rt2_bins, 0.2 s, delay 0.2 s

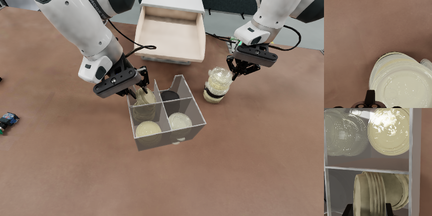R 567 -69 140, -14 42 -90, 31 -84 -44, 43. L 423 300 148, 1 1 -100, -24 -97 -1, 0. Camera 932 5 567, -59 2 -81, -9 99 9

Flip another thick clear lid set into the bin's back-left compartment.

0 126 130 154 126 127 127 132 128 128 140 128 128 128 255
